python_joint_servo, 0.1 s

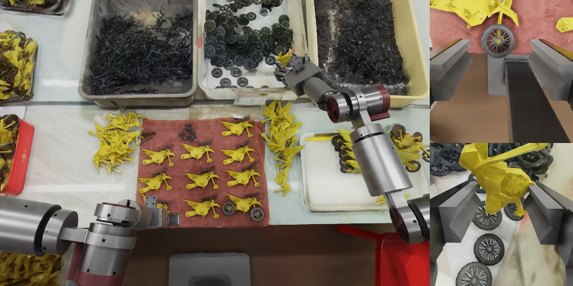R joints -38 76 81 -35 14 35 -19, 795 -273 77, 78 8 -62, 36 -87 34, 40. L joints 4 86 2 -88 -86 84 -101, 304 121 58, -1 1 -100, 2 -100 -1, 51. Camera 282 -30 820, 31 -1 -95, -2 -100 0
right.servo_j([-0.664, 1.334, 1.421, -0.615, 0.249, 0.613, -0.331])
right.gripper.move(0.040)
left.servo_j([0.072, 1.496, 0.031, -1.533, -1.497, 1.467, -1.761])
left.gripper.move(0.051)

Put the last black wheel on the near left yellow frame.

right.gripper.move(0.029)
left.servo_j([0.072, 1.490, 0.023, -1.526, -1.505, 1.465, -1.748])
left.gripper.move(0.052)
